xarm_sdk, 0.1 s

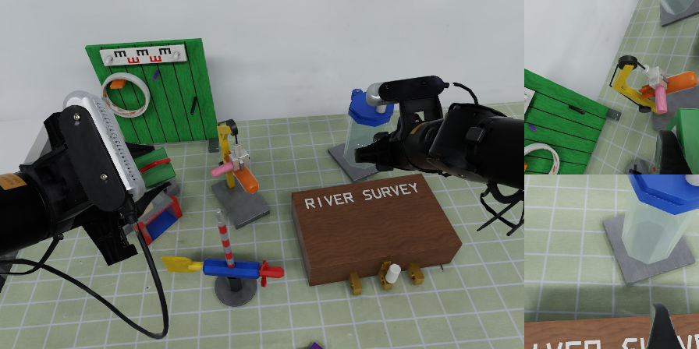R 433 -152 164, 69 5 -72, 9 -100 2, 37. L 288 167 294, 72 -47 -52, -69 -37 -62, 34. Camera 18 34 588, 66 3 -75, -1 -100 -5
right.set_servo_cartesian([433.2, -152.3, 163.8, 178.2, -43.5, 6.5])
right.set_gripper_position(318)
left.set_servo_cartesian([288.0, 167.0, 294.5, -129.7, -35.7, -97.1])
left.set_gripper_position(287)

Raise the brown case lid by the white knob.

right.set_servo_cartesian([402.5, -149.6, 158.3, 178.0, -40.6, 6.7])
right.set_gripper_position(326)
left.set_servo_cartesian([288.0, 166.9, 294.4, -129.8, -35.7, -97.1])
left.set_gripper_position(0)
